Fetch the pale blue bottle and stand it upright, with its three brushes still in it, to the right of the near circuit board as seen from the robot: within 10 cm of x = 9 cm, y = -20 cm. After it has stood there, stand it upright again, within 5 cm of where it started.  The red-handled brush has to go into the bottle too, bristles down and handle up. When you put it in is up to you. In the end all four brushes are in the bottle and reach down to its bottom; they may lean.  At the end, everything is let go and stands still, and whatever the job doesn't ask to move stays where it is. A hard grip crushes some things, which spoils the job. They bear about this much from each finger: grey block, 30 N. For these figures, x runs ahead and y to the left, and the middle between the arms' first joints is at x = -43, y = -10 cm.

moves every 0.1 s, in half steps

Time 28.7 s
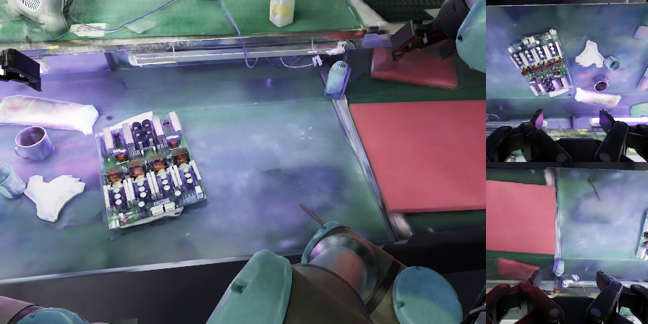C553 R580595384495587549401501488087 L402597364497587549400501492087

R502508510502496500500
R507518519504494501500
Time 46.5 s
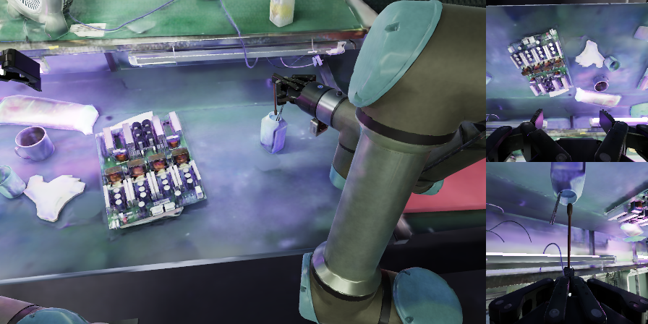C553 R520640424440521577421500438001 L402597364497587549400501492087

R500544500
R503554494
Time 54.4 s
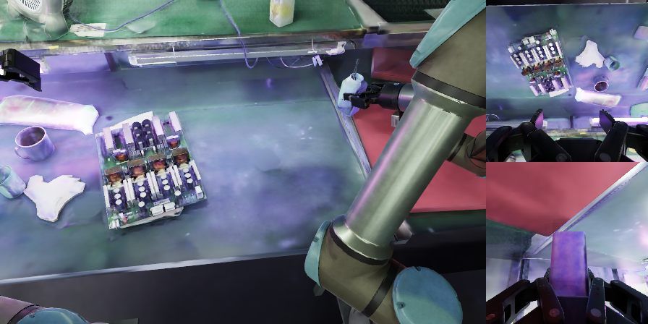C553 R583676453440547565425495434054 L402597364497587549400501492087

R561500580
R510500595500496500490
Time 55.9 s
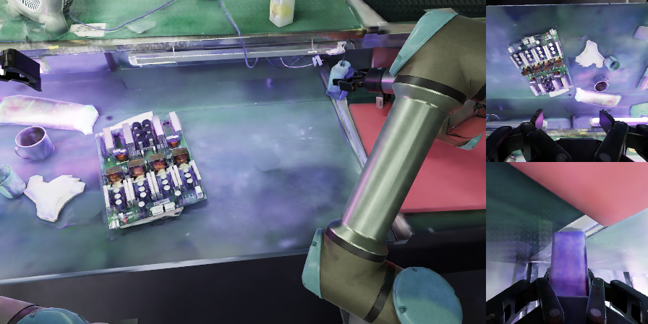C553 R582686482438547563427496432054 L402597364497587549400501492087

R500500498500500500534
R500500498500500500534
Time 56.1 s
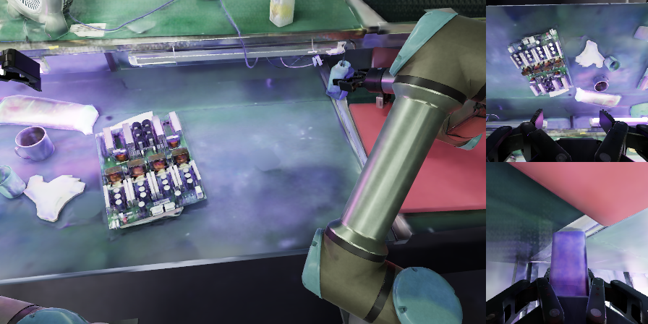C553 R582686482438547563427495432057 L402597364497587549400501492087

R505496493500500500534
R512490490500500500527
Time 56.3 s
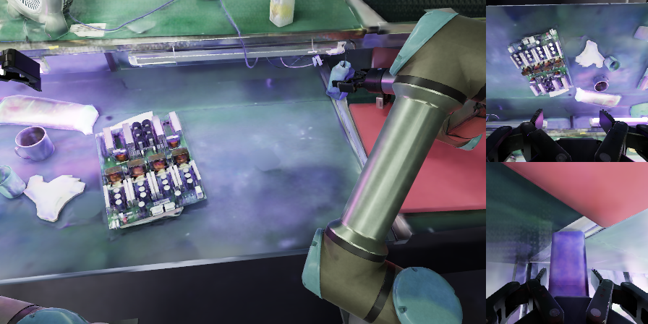C553 R582686482438547563427495432073 L402597364497587549400501492087

R526478474500500500515
R538468463
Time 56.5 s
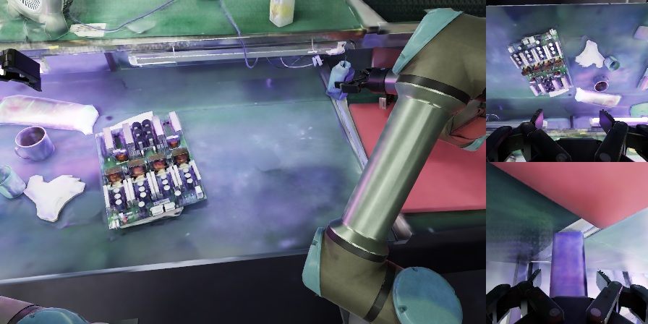C553 R584684479438547563427495432087 L402597364497587549400501492087

R557454442
R569446432
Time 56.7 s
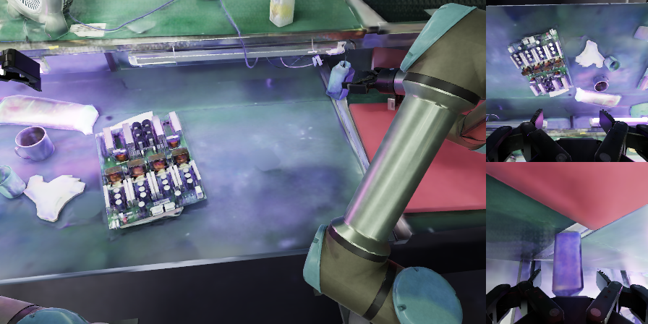C553 R590681474438547563427495432087 L402597364497587549400501492087

R572442426
R567444431
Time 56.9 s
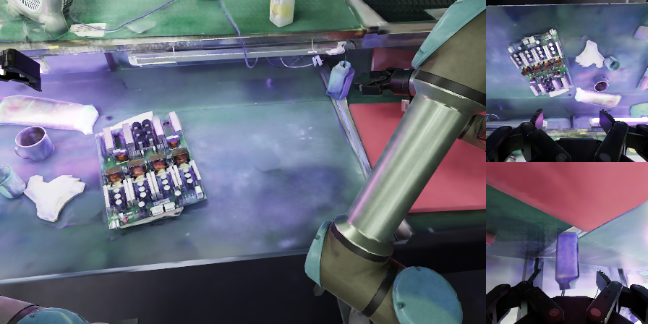C553 R596676467438547563427495432087 L402597364497587549400501492087

R550458449
R536470465
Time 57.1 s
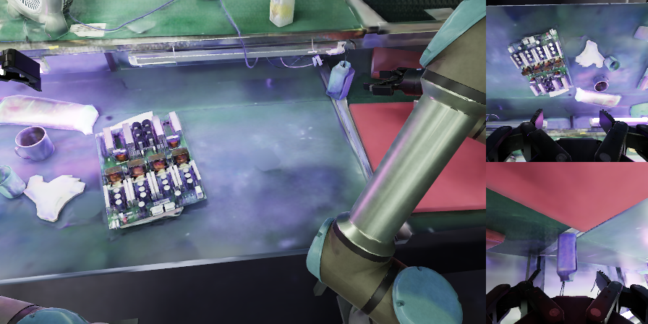C553 R600672463438547563427495432087 L402597364497587549400501492087

R514486486
R507492493
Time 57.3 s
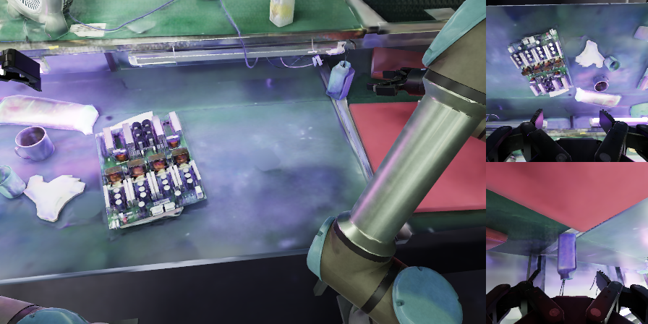C553 R602671462438547563427495432087 L402597364497587549400501492087

hold
hold
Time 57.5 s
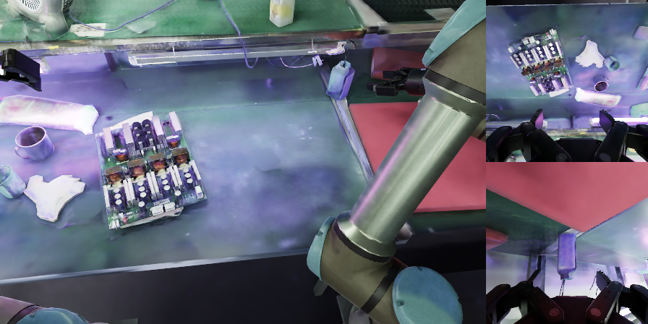C553 R602671462438547563427495432087 L402597364497587549400501492087

hold
hold
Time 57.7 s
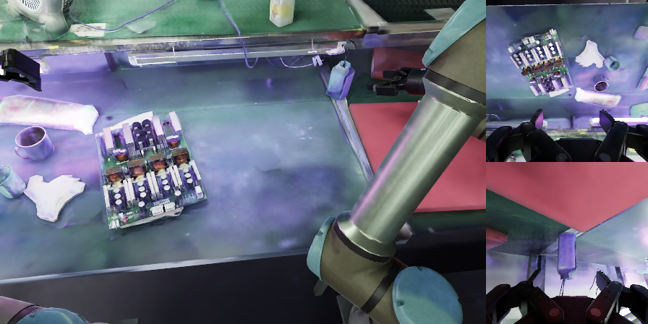C553 R602671462438547563427495432087 L402597364497587549400501492087

hold
hold
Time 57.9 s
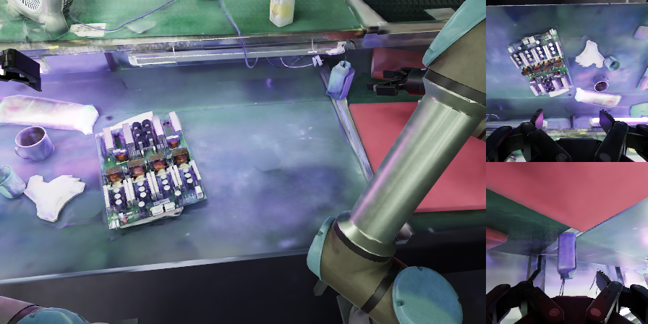C553 R602671461438547563427495432087 L402597364497587549400501492087

hold
hold
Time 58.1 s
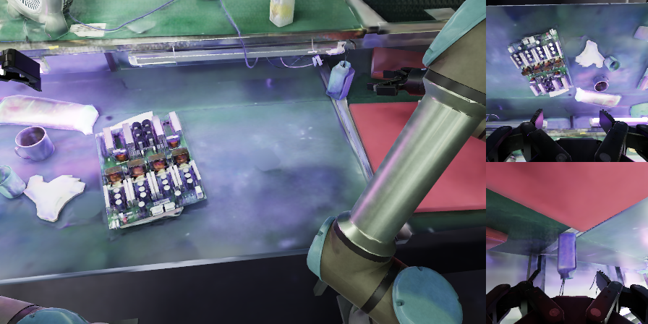C553 R602671461438547563427495432087 L402597364497587549400501492087

hold
hold
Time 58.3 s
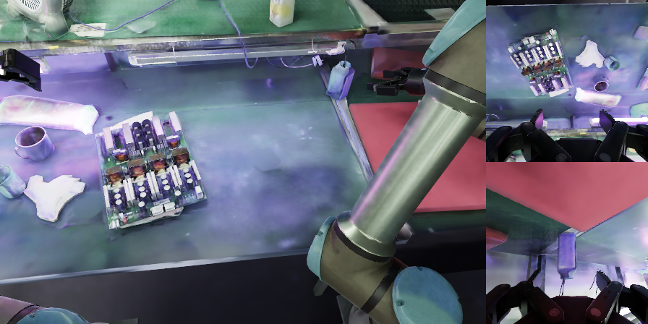C553 R602671461438547563427495432087 L402597364497587549400501492087

hold
hold
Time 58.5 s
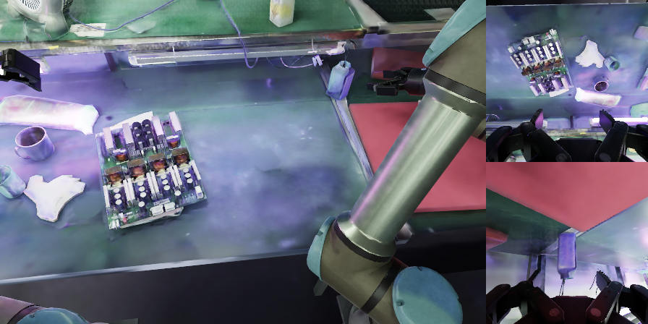C553 R602671461438547563427495432087 L402597364497587549400501492087

done
